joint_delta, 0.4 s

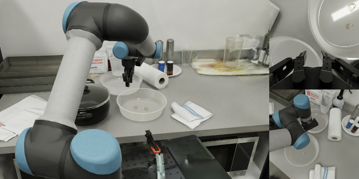R joints -197 -39 70 -126 -89 94, 792 -99 93, 8 -1 -100, -93 36 -8, 38. Camera -483 -68 734, 88 -4 -47, -5 -100 0

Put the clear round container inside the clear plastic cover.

R552461600351491459501
